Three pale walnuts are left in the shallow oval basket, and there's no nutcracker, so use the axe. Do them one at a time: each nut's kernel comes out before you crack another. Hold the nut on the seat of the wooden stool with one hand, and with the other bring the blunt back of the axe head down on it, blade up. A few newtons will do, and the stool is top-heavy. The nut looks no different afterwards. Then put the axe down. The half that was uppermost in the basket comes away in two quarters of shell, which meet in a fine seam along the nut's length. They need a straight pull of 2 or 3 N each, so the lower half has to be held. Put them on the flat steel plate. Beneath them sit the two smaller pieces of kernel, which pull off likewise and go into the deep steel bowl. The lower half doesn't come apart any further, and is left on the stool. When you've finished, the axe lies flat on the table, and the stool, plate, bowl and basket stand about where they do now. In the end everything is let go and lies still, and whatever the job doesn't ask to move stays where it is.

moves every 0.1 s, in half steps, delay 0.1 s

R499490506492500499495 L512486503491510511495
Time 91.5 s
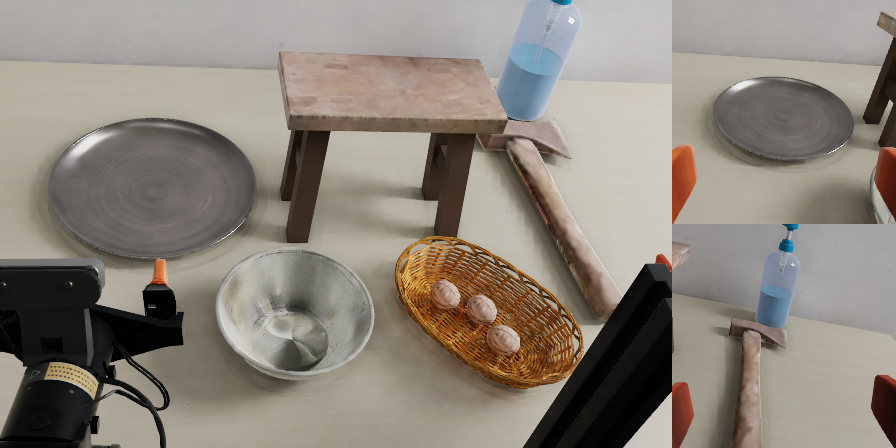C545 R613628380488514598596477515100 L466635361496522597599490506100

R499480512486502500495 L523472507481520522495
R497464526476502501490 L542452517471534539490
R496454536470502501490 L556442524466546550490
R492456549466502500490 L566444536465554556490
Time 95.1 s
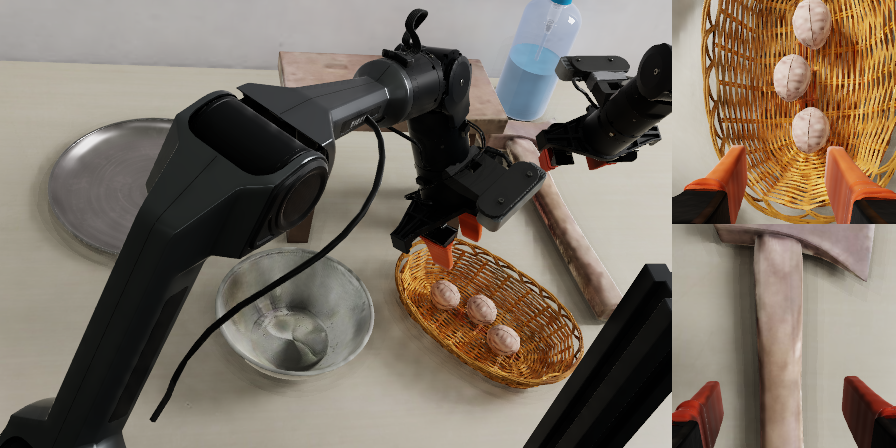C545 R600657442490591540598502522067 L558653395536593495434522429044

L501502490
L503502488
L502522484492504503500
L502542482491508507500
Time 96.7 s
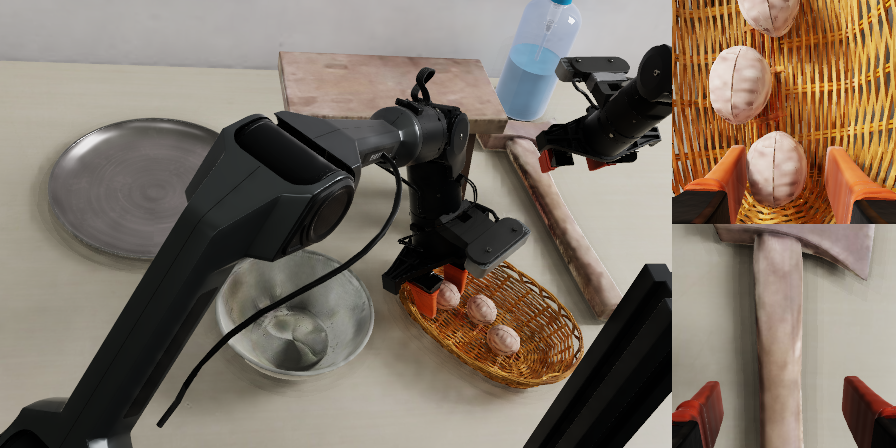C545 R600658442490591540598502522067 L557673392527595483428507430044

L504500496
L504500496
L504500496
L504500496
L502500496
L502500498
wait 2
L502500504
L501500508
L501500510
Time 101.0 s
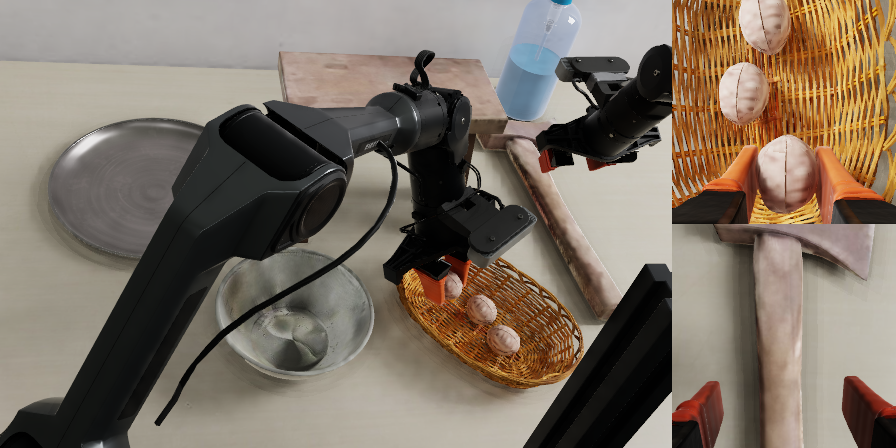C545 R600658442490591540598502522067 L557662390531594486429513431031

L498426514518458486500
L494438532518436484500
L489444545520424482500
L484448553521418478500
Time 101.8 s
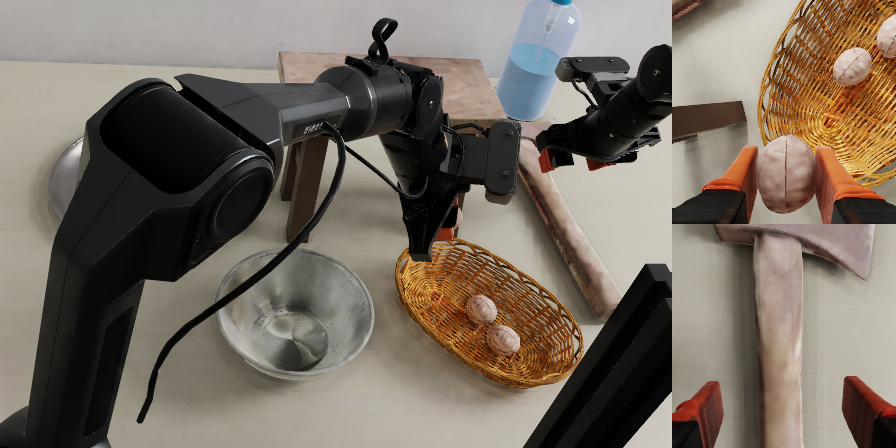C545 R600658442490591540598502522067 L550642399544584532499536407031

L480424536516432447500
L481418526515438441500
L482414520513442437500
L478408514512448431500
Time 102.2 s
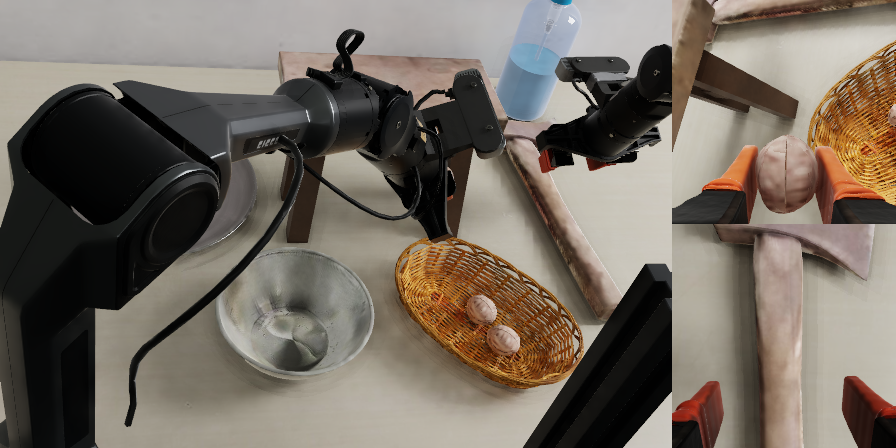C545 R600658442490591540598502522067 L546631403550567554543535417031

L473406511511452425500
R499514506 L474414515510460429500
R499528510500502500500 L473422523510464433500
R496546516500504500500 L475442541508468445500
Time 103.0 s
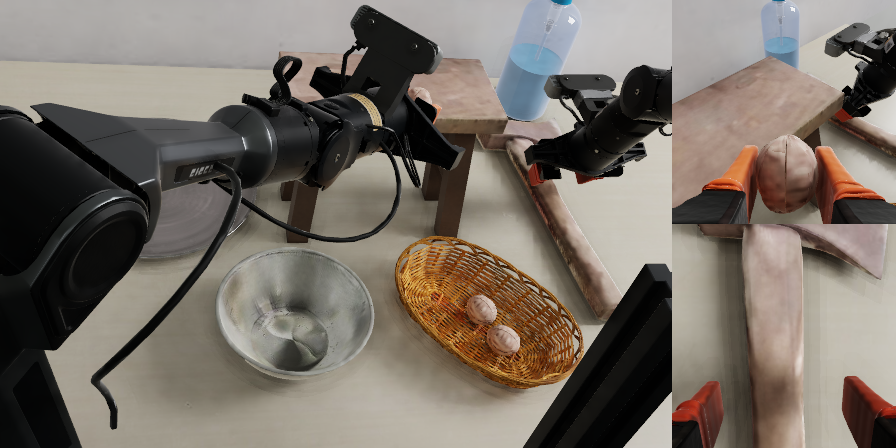C545 R600669446490591540598502519067 L537617413552535578582504443031

R492536519 L494514610507486495500
R492524519 L498518584507492495500
R492516519 L503520559506496497500
R492508515 L509520531506500497500
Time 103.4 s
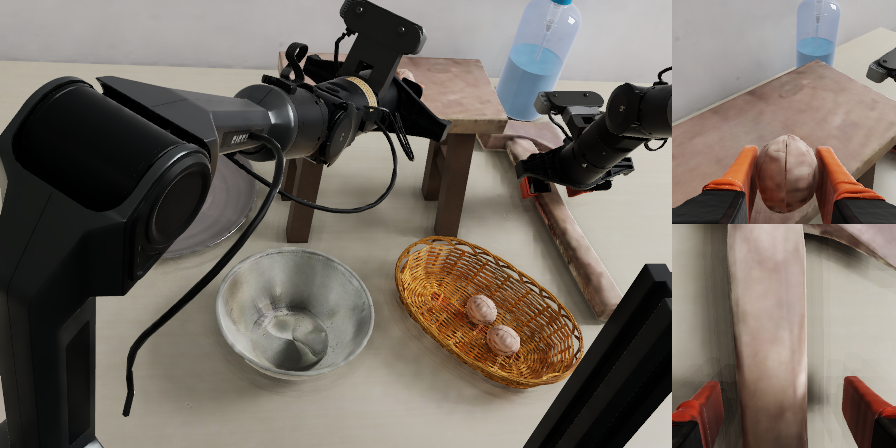C545 R600675447491592539598502519067 L536622426547535581586503449031

R492504513 L510516517506502497500
R495498509 L509508513507502495500
R495496509 L507506509506502497500
R495494507 L503506506
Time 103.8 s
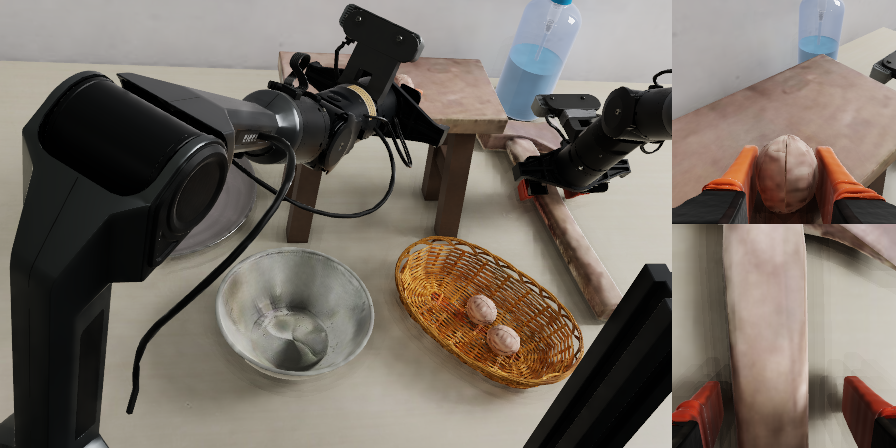C545 R600676448491591539598502519067 L537625428547534581586502449031

R493494507 L503504506
R493496507 L503504506
R493494507 L503504506
R493494507 L503504506
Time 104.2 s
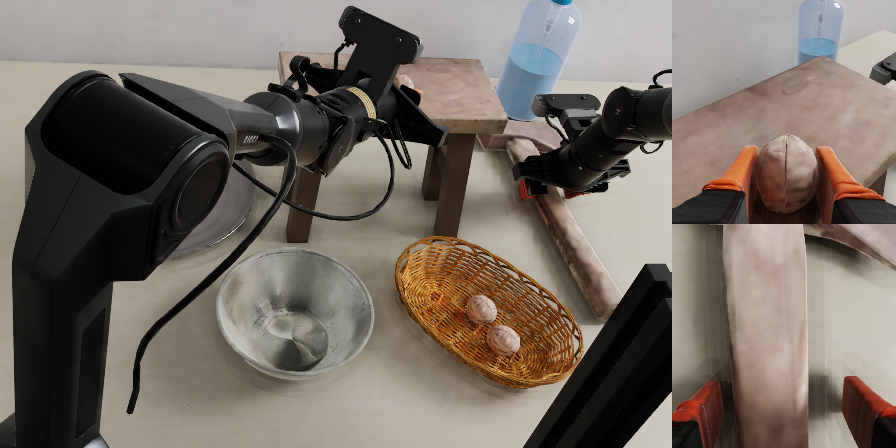C545 R600676448491591539598502519067 L537625428548533582586502449031

R495494507 L503504506
R493496507 L502504504
R493496507 L502504502
R493496507
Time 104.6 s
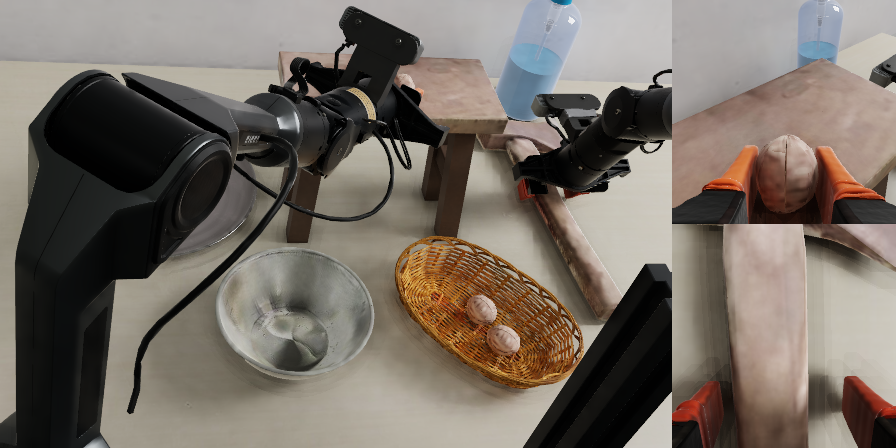C545 R600676448491591539598502519067 L537625429548531582586503448031

R495494507
R495494507 L500504500
R495496506
R496498504
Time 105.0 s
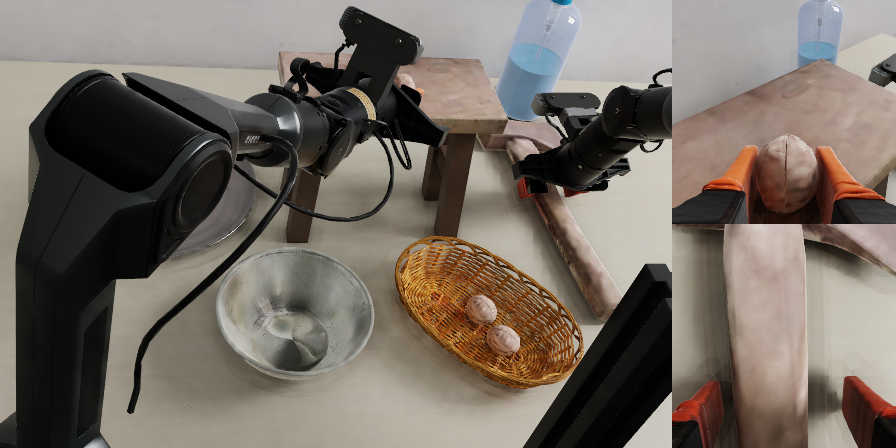C545 R600676449491591540598502519067 L537625429548531582586503448031

R496498504
R496498504
R496498504
R496496504
R496498502
R498498502
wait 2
R498498500500502500460
R498498500500502500460
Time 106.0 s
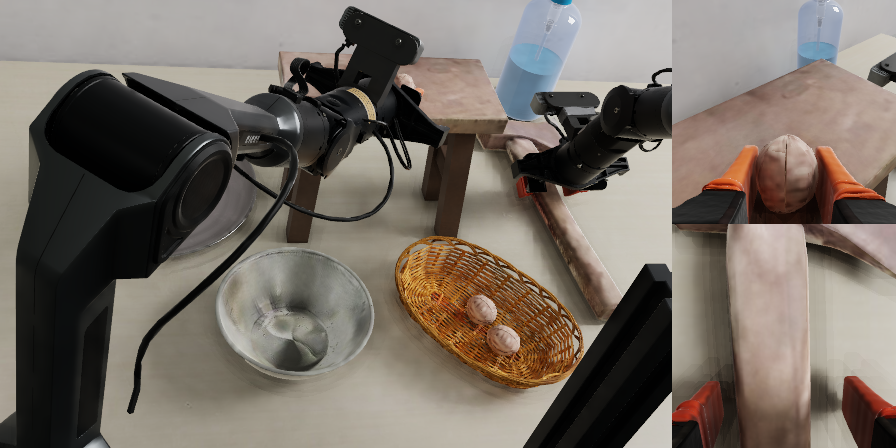C545 R600676449491591540598502518053 L537625429548531582586503448031

R500498500500500500460
R502498500500500498463
R502500500500500498463
R502500500500500500463
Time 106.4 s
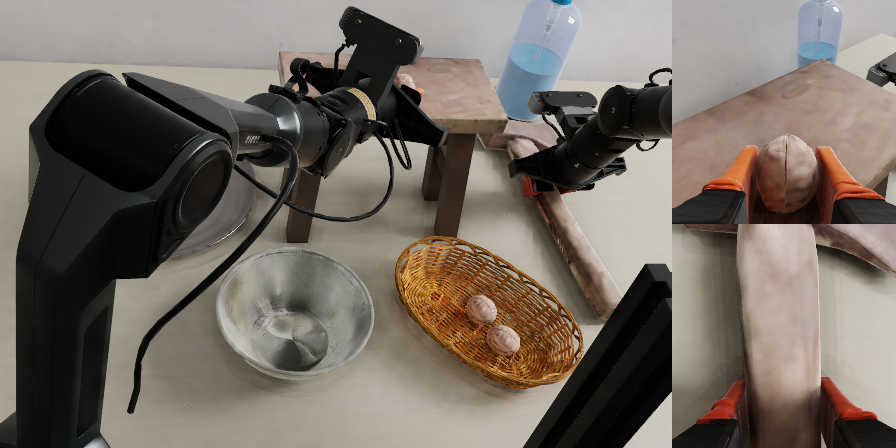C545 R599676449491591540598502518038 L537625429548531582586503448031

R499466524514500502490
R497434548528500503490
R497392540530500503490
R499350530532500504490
R500320518534500504490
R501304506534498502490
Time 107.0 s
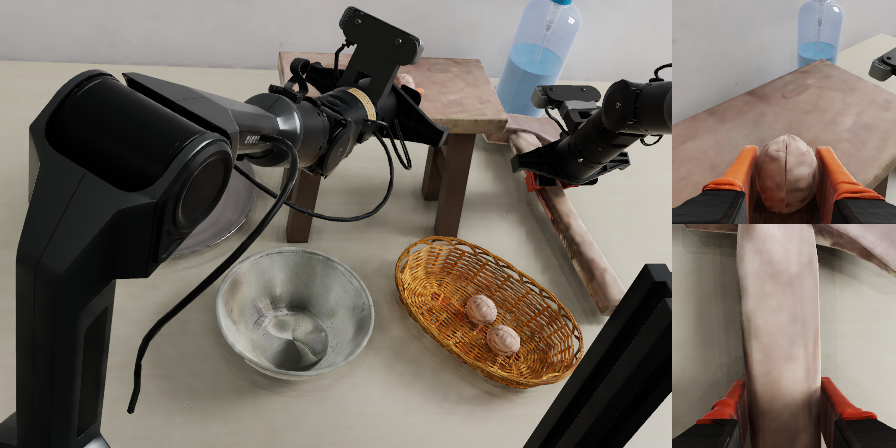C545 R599670449490590542598502518038 L537625429548531582586503448031

R503308508540494499490
R505320509545490497490
R504322519557484492490
R503318527570478488490
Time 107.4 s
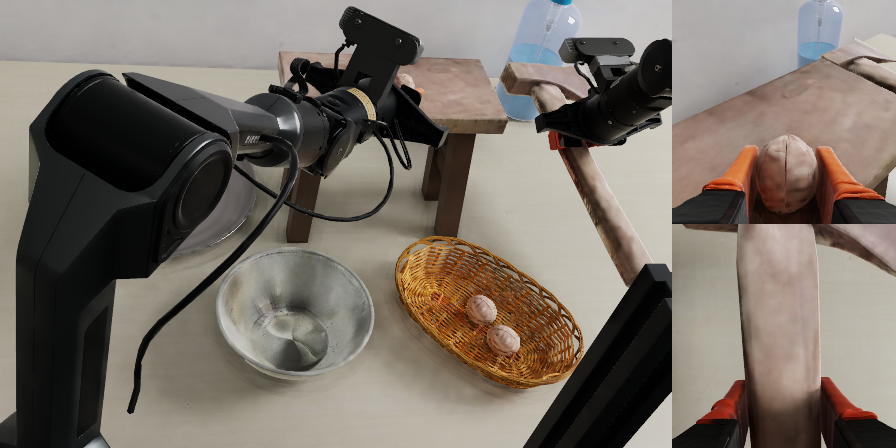C545 R599650447489585552598499521038 L537625429548531582586503448031

R500310534582476483490
R498302538591476482490
R495300530591476480490
R490302521589476480490
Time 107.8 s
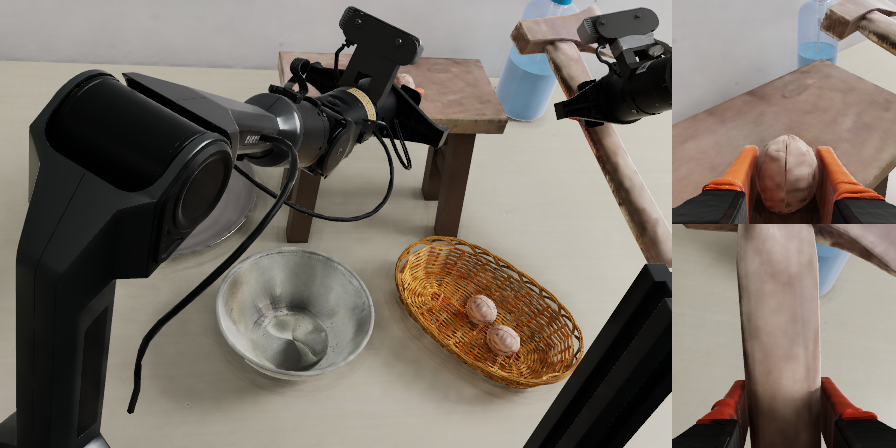C545 R600634449487567574593482532038 L537625429548531582586503448031

R485306510587476476490
R481306504586478474490
R478306496586480472490
R477302489586480468490
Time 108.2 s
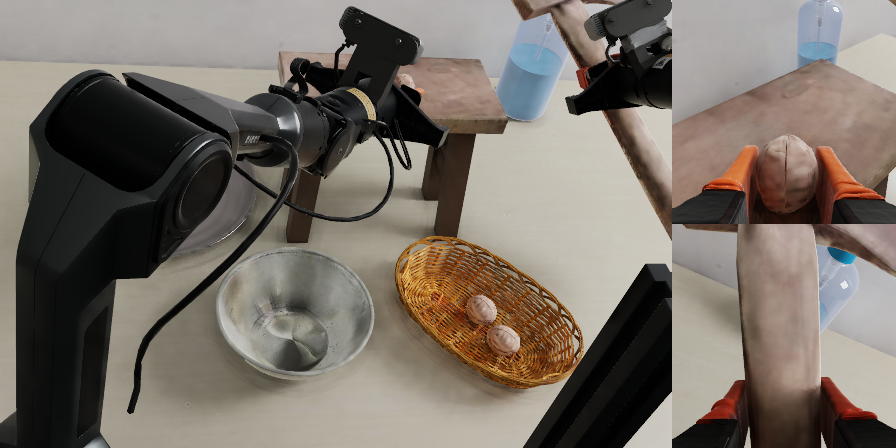C545 R598621448484547587583460537038 L537625429548531582586503448031

R478302483589480462490
R478300477589484462490
R473302471587484460490
R468304464588482456490
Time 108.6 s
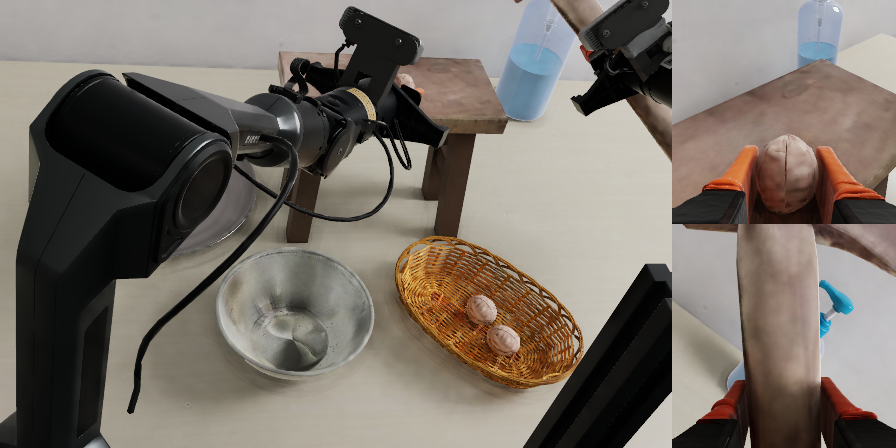C545 R594609446479527594565432534038 L537625429548531582586503448031

R463306452590484454490
R462308443592486454490
R460308431594488452490
R458306423596490453490
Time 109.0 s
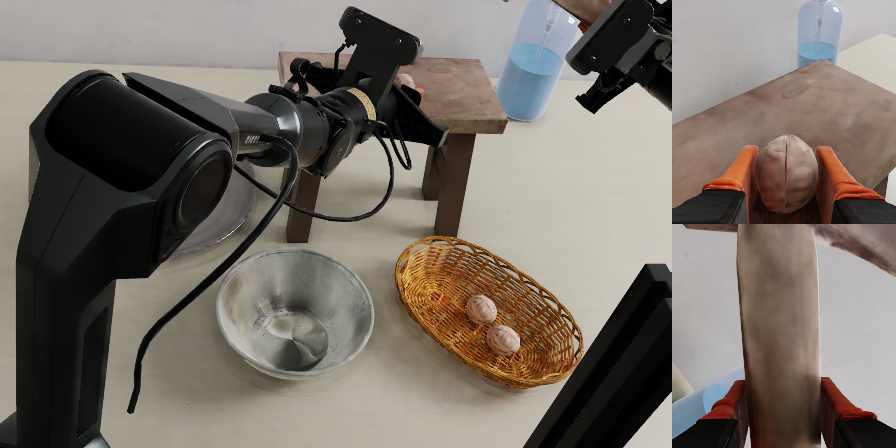C545 R587598441471508595539410519038 L537625429548531582586503448031

R458314425593492460490
R460324427586492468490
R463342437574492482490
R466358446563492491490
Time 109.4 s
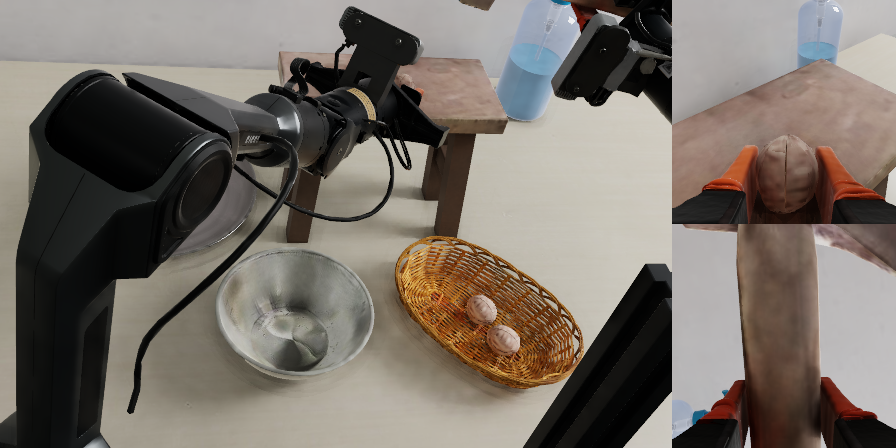C545 R578588435462491592513401495038 L537625429548531582586503448031

R456380461552490502490
R447398472545486509490
R458436481539488512490
R475466489537494514490
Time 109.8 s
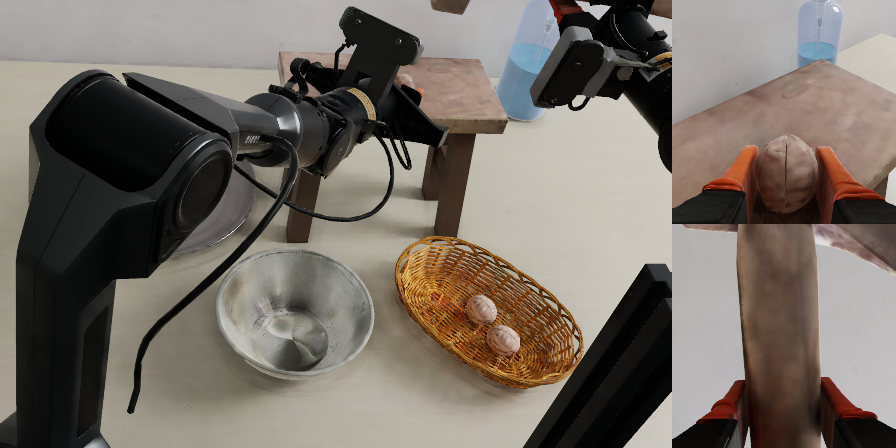C545 R569589433455486588509401489038 L537625429548531582586503448031

R492488485535496514490
R504500482534500516490
R504500484524500505490
R503494490513500495490
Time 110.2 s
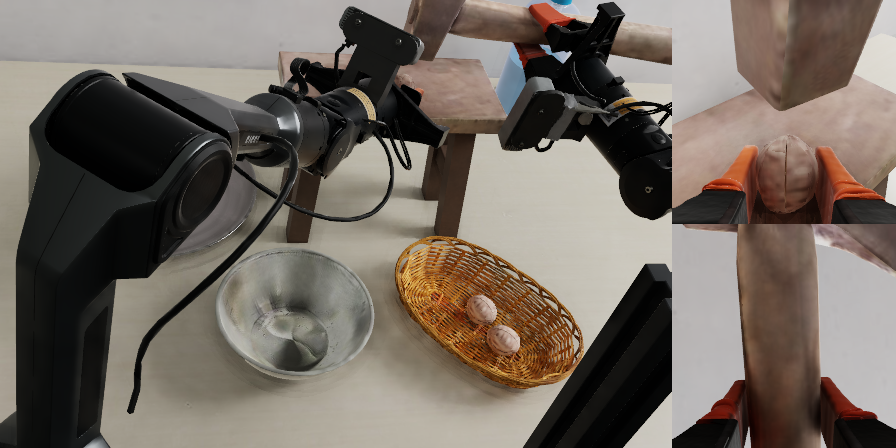C545 R567604433454488588507401490038 L537625429548531582586503448031

R498490496506500487490
R494504501499500478490
R492500499501498478490
R494498499504498480490
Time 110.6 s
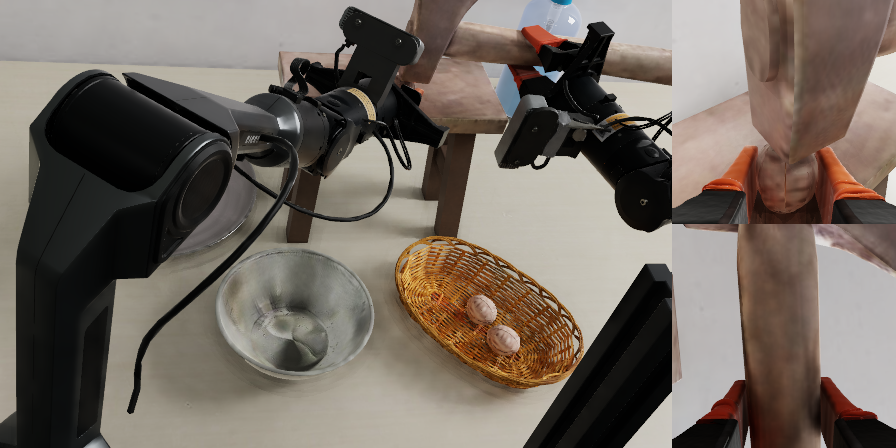C545 R567608433454494588506400496038 L537625429548531582586503449031

R494498497506498481490
R494496495508498479490
R494496495508498479490
R494496495508498479490
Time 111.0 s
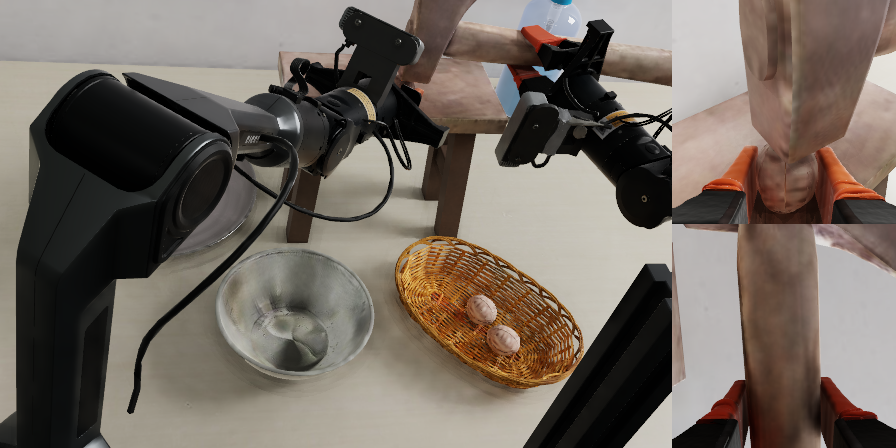C545 R567608434454495589506400497038 L537625429548531582586503449031

R494496495510498479490
R494496495510498479490
R494494495510498479490
R494496495510498479490
R494496495510498479490
R494496495510498479490
R494496495510498479490
R497460492515498488490
R499424490523498495490
R506372485531500510490
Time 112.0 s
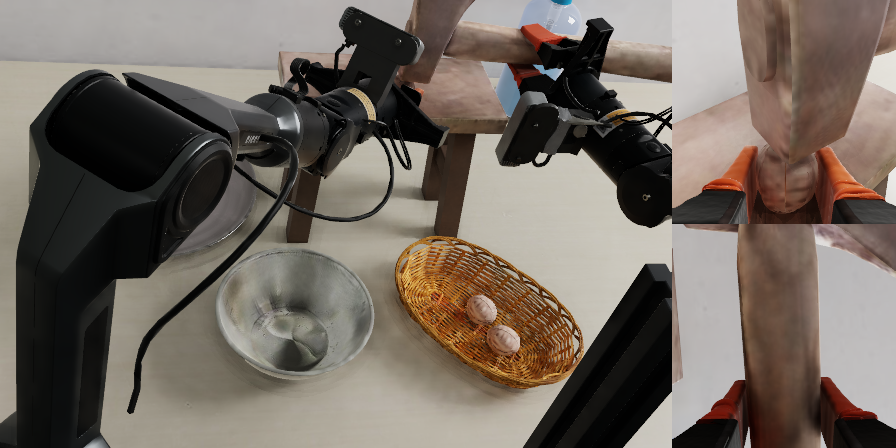C545 R567607433453495588503400496038 L537625429548531582586503448031

R512322479539500525490
R541296476543506531490
R568272471548512538490
R581296477540514541490
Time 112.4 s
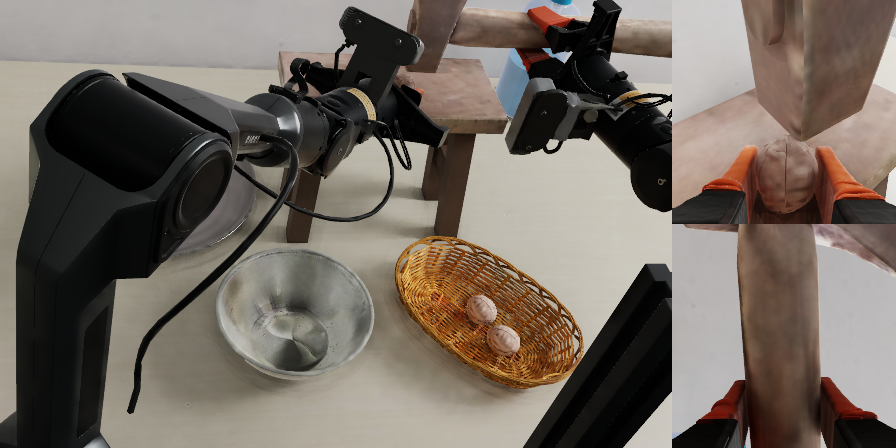C545 R570597432454492589500400491038 L537625429548531582586503448031

R580334483529512542490
R572384502508510549490
R567418516494508556490
R563442531480508566490
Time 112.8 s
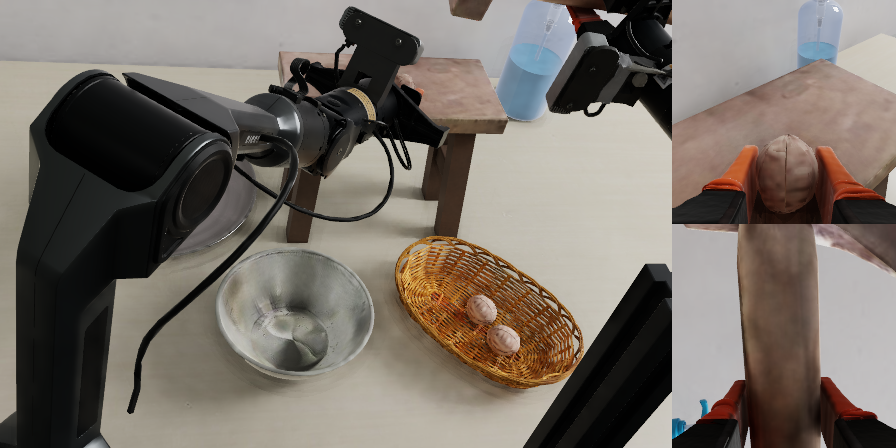C545 R580590435462492592511401496038 L537625429548531582586503448031

R562452543473510575490
R557454545475512580490
R551456544479514578490
R548458540483518575490 L500488502
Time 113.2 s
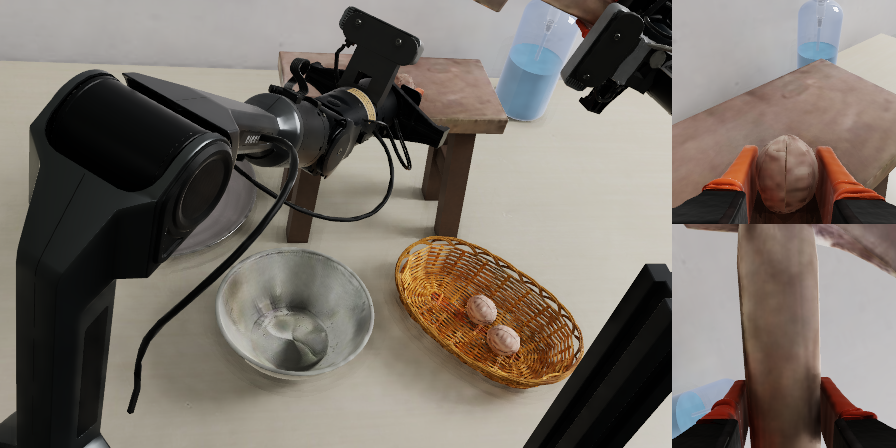C545 R588601442471511595539411523038 L537625429548531582586503448031

R546456537485522575490 L498476504500498500500
R540458537484524571490 L497464512491496505500
R534460536484524569490 L498450520487496507500
R530466536485524565490 L499440522479496510500
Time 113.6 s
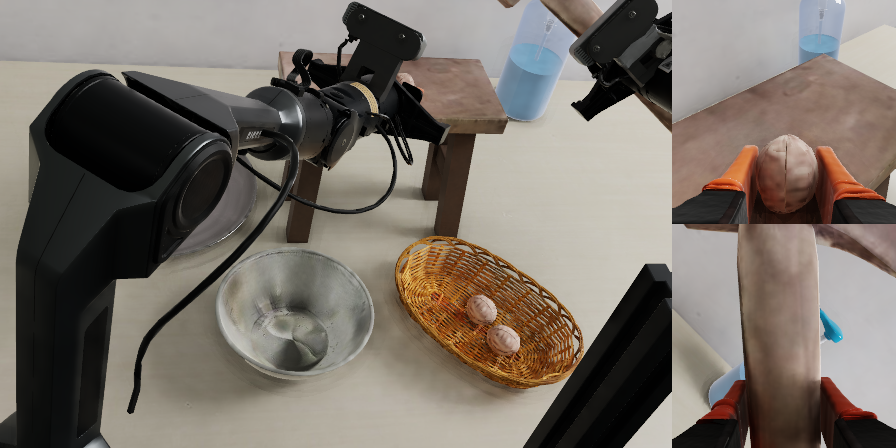C545 R593610445478528593562430535038 L537625430546537580586504449031

R528470537483526560490 L501430522475498507500
R524474537482528556490 L503426512471500509500
R522478537482528550490 L502428500469502509500
R518482534481530544490 L502432486473506505500
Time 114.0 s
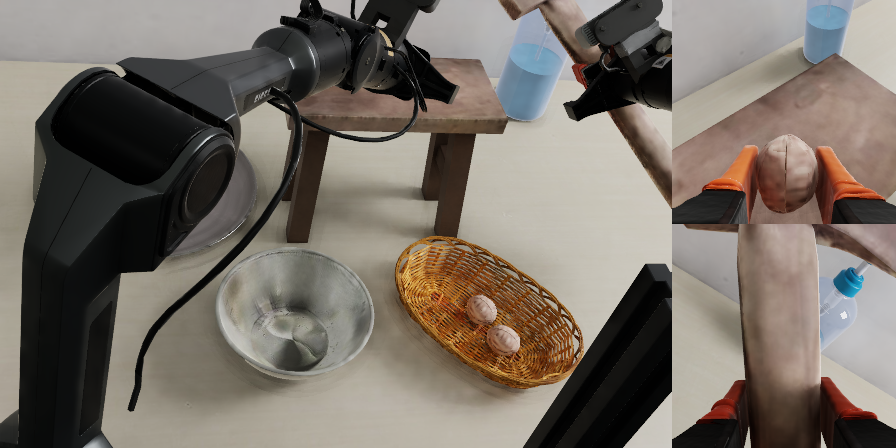C545 R596622448482548586580457541038 L536619433542555573586502449031

R516486534481532542490 L502436480477508503500
R513494530476532535490 L502442478486508502500
R507502525472530531490 L504446480490508501500
R502516518468532531490 L504452486496506498500
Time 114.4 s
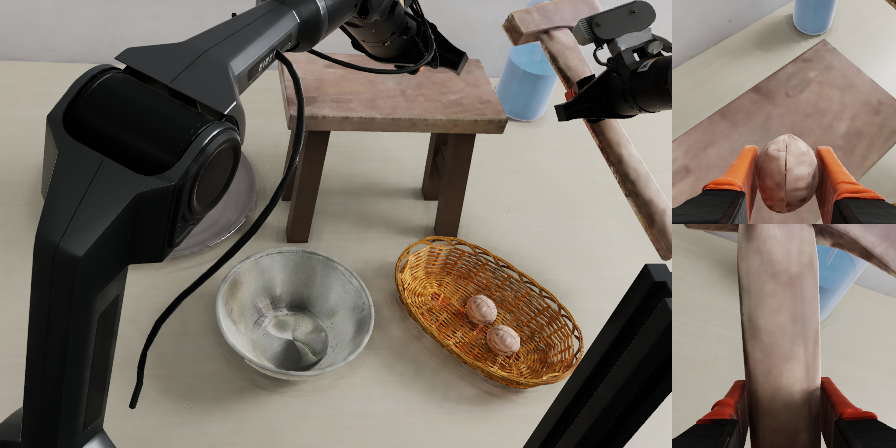C545 R599636448487571569592482536038 L536613429540569560584498446031

R498528514467534528490 L505456491500504496500
R498534520475532525490 L506460497505502494500
R495534526481528522490 L506462501507500493500
R493538545498522518490 L508464503507500493500
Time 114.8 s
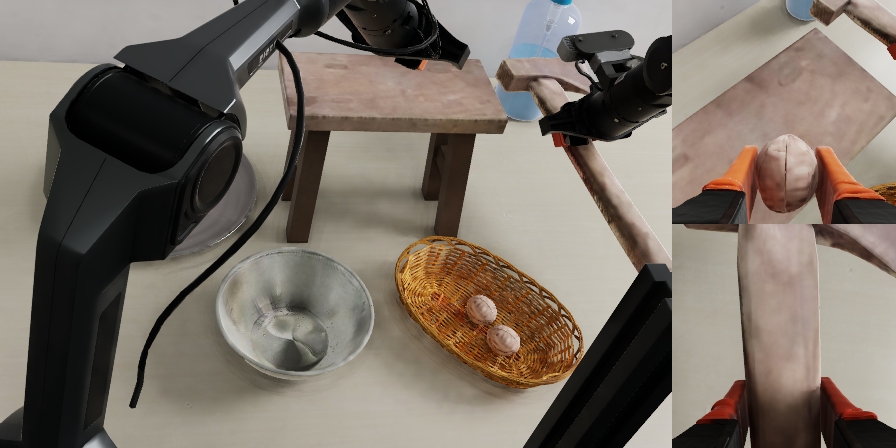C545 R599653445491587548596496526038 L536612427540572557583497445031

R491544561508516515490 L507464505509500493500
R491542565519514514490 L507464505509500493500
R493534566523512513490 L508462503509500491500
R495518548519512510490 L506462503509500491500
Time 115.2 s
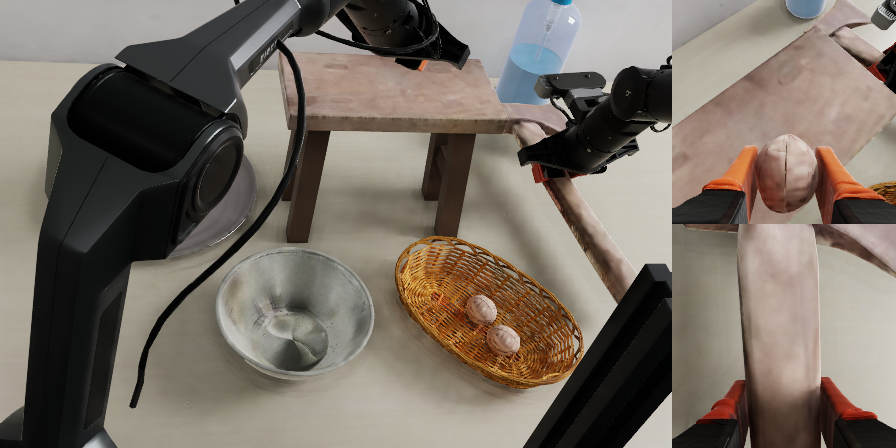C545 R598670448491590542597498524038 L536612427540572557583497445031

R497510528511512509490 L506462505509500491500
R499502510505512509490 L506462505509500493500
R500500502501510508490 L506462505509500493500
R500504498499510508490 L508462503509500493500
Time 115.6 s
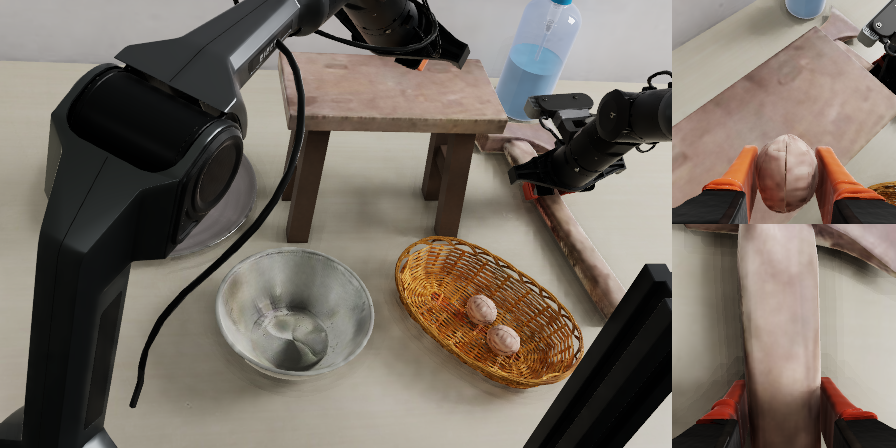C545 R598676447491591541597499524038 L536612427540572556583497445031

R501510492495510506490 L508462503511500493500
R501508494495512506490 L507462505511500493500
R501508494497512506490 L507462505511500493500
R501508494497510506490 L507462505511500493500
R501508494497512506490 L507462505511500493500
R501508494497510506490 L507462505511500493500
R501508494497510506490 L508462503511500493500
R501508494497510506490 L506466503509500493500
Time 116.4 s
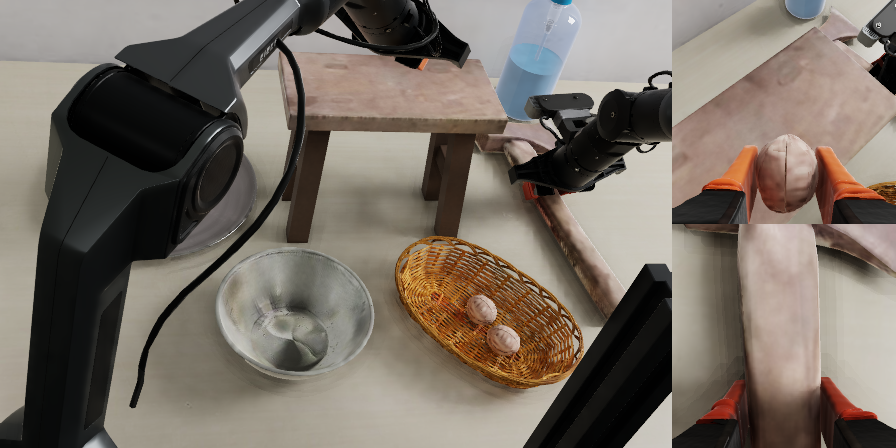C545 R598676447491591541597499524038 L536611428540572557583497445031

R501508494497512506490 L506470503509500495500
R501506494497512506490 L506472501509500495500
R501508494495512506490 L506472501509500495500
R501508494497512506490 L504472500507500495500
R501508494497510506490 L504474500507500495500
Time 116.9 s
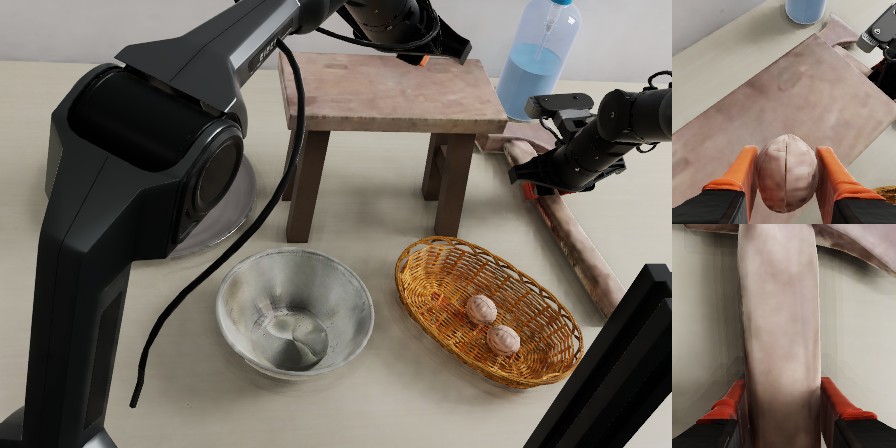C545 R598676447491591541597499524038 L536611428541571557583497445031

R501508494497512506490 L504474498507500495500
R501508494497510506490 L504474498507500495500
R501508494497512506490 L504474500507500495500
R501508494497510506490 L504474500507500495500
R501508494497512506490 L504474498507500495500
R501508494497510506490 L504474498507500495500
R501508494497512506490 L504474498507500495500
R501508494497512506490 L504474498507500495500
R501508494497512506490 L504474498507500495500
R501508494497512508490 L504480500504500496500
R501506494497512508490 L504488500
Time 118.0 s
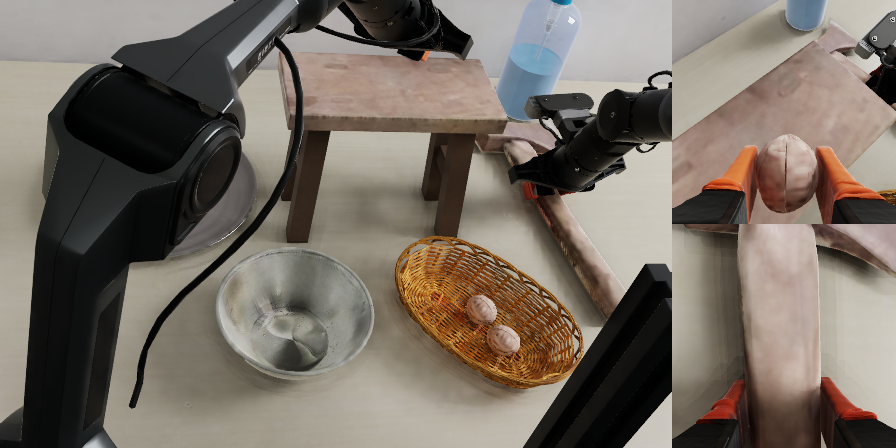C545 R598676447491591541597499524038 L536609428541569559583497445031

R501508494497510506490 L502494500
R501508494497510506490 L502496498
R501508494497512506490
R501508494497512506490
R501506494497512508521
R501506494497512508521
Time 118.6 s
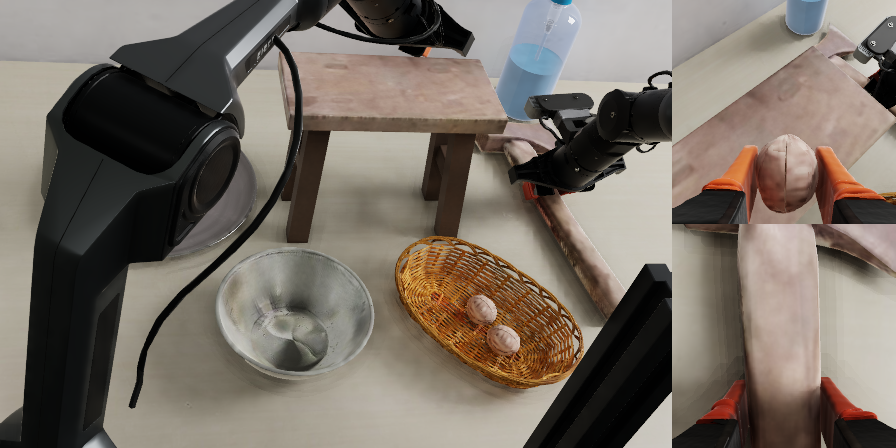C545 R598676447491591541597499524039 L536608428542569559583497445031

R501506494497510506518
R501506494495510506500
R502472484495512506500
R503438472497512506500
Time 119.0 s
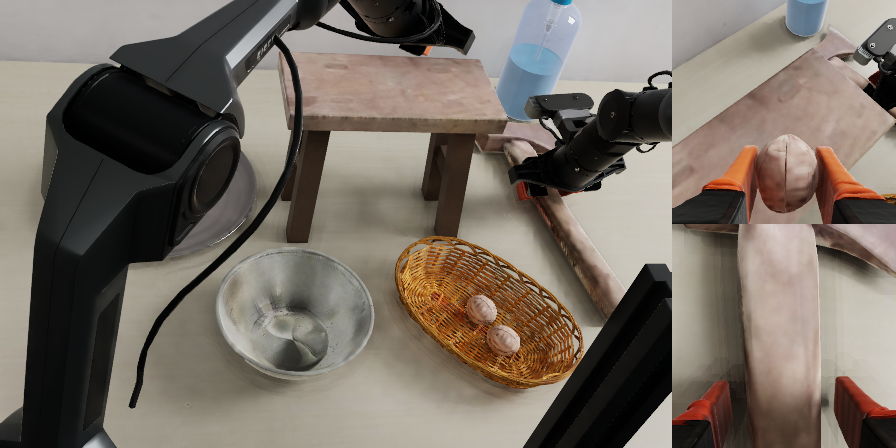C545 R599675447491591541597499524058 L536607428542568560584497445031

R505386458497512506500
R506356448497510506500
R511356455502510504500
R513364471508510501500
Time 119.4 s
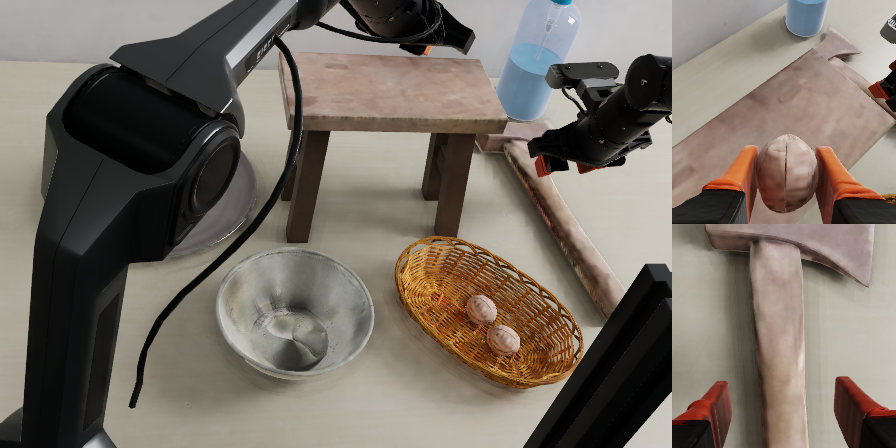C545 R599657443491590542597499523058 L536607428542568560584497445031

R520382500521508496500
R526392521531508491500
R529402550548504487500
R528404574564500487500
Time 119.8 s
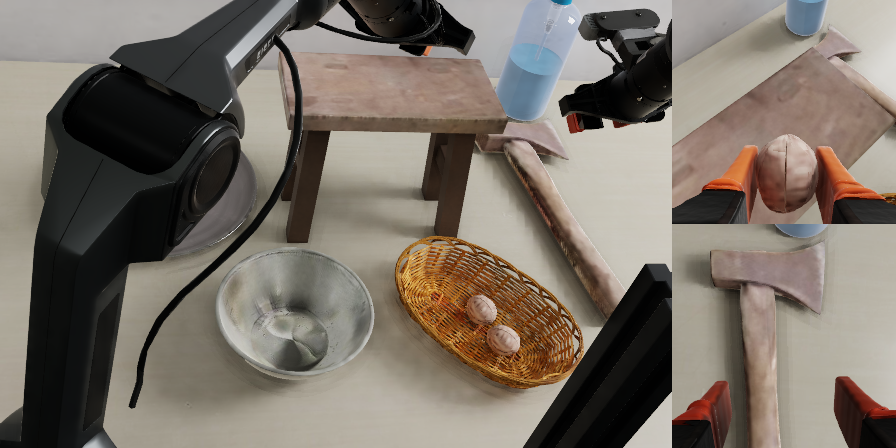C545 R604636445497583556597488522058 L536607428542569559584497445031

R509404582574492488500
R489406575574482490500
R463406556571472496500
R443406542568464500500
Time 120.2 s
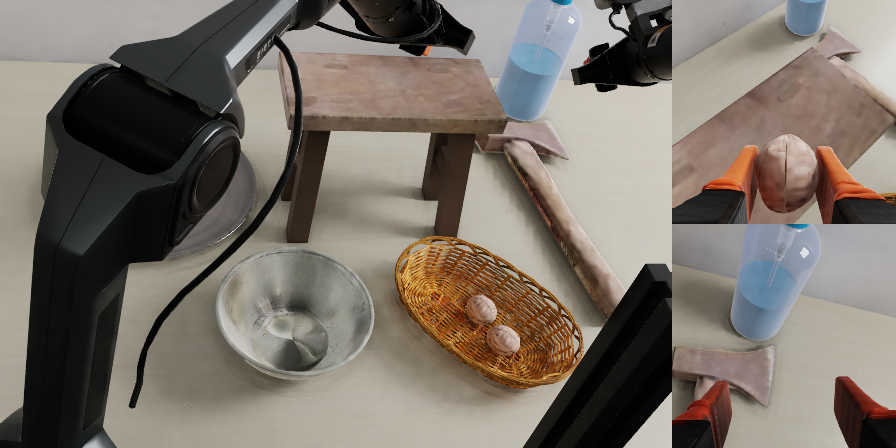C545 R604621458496555584591468525058 L536607428542569559584497445031

R420410517564454503500
R405414499558448505500
R391424469549440508500
R381436450543434511500
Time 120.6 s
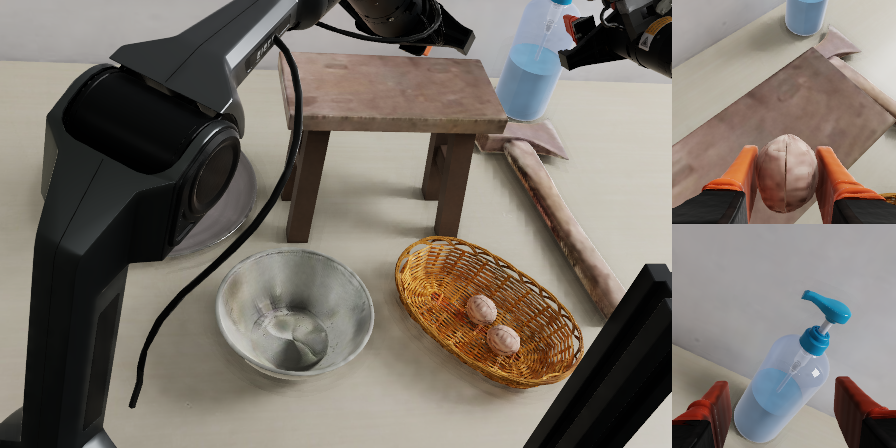C545 R592609461475528593582456535058 L536607428542569559584497445031

R378452422533430514500
R378464404527426513500
R383482392514428516500
R388494389506430515500
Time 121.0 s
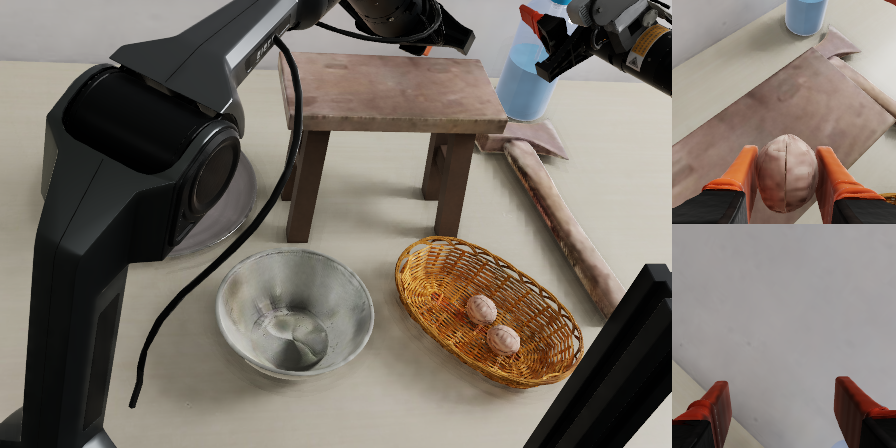C545 R569602447435507576561446558058 L536607428542569559584497445031

R395508397498440516500
R400516408492446515500
R410524425486458513500
R422532441483466512500
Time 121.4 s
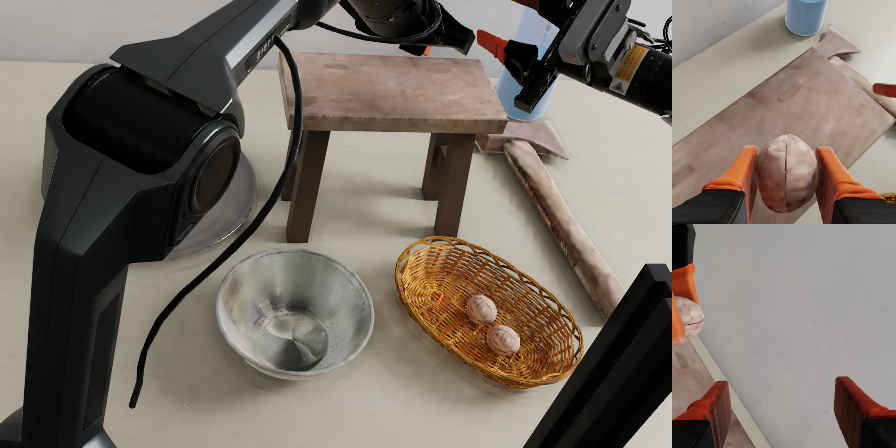C545 R553602432414503552542445572058 L536607428542569559584497445031

R440534457481476510500
R452530466481482510500
R466524476483488508500
R476518481483492508500
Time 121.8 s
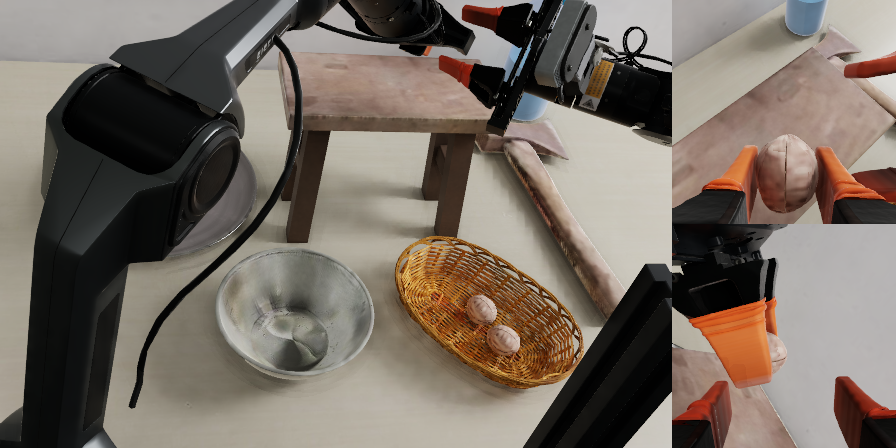C545 R545605426409503541534448578058 L536607428542569559584497445031

R487514490485496508500
R494510495485498508500
R498510500485500506500
R500508500485500506500
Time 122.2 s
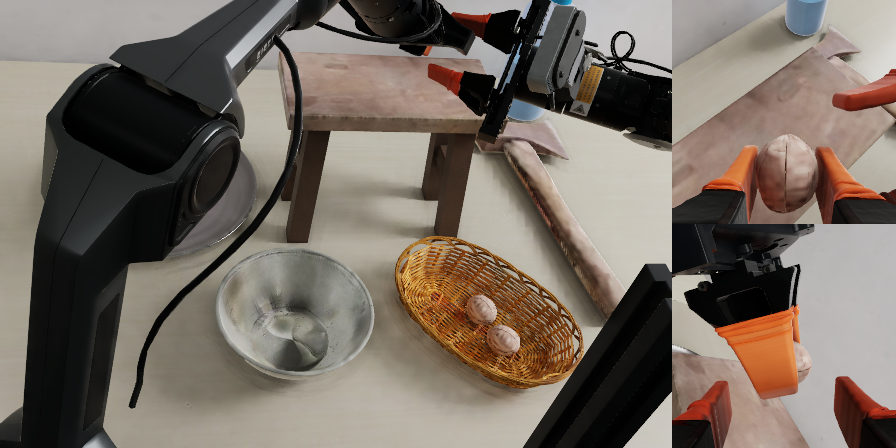C545 R542606424408503538532449580058 L536607428542569559584497445031

R500508500485502506500
R500508500487502507500
R500508500487502507500
R500506502487502507500
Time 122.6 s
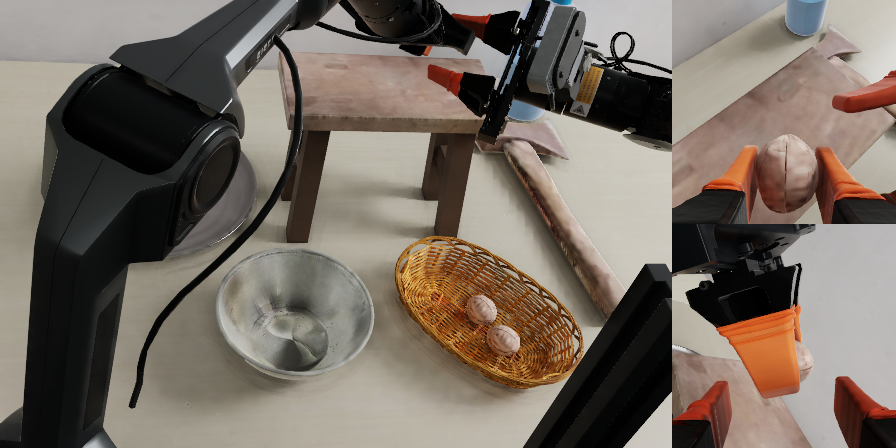C545 R542607424408503538531450580058 L536607428542569559584497445031

R502506502487502507500
R502506502487502507500
R500506502487502507500
R500506502487502507500
R500506502487502507500
R500506502487502507500
R502506502487502507500
R502504502489502507500
R502504502491502505500
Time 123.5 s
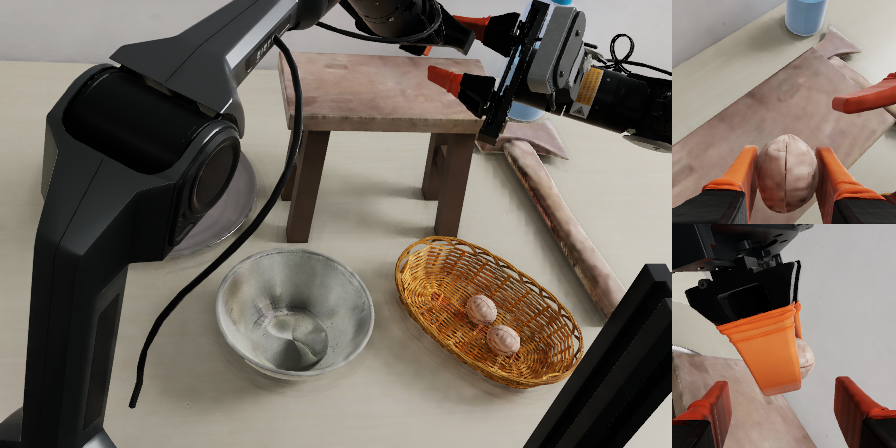C545 R542607424408503539532452581058 L536607428542569559584497445031

R500502502494500503500
R500502502496500504500
R500502502496500504500
hold
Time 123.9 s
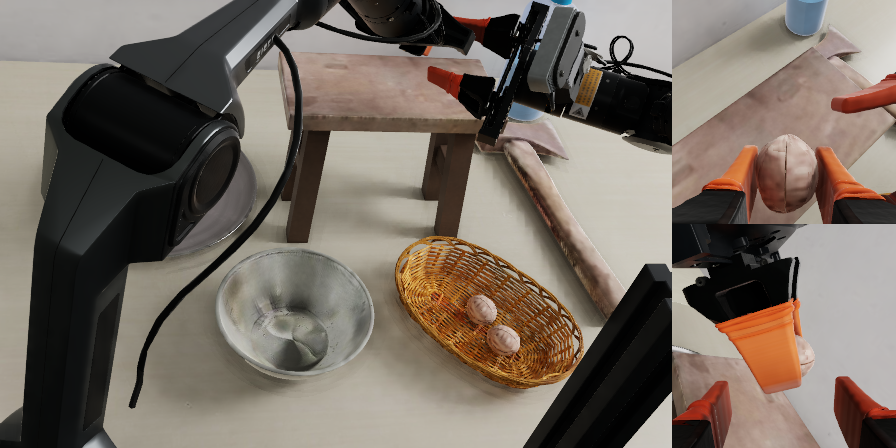C545 R542608424408504539533453582058 L536607428542569559584497445031

hold
hold
hold
R493500505
R486504513
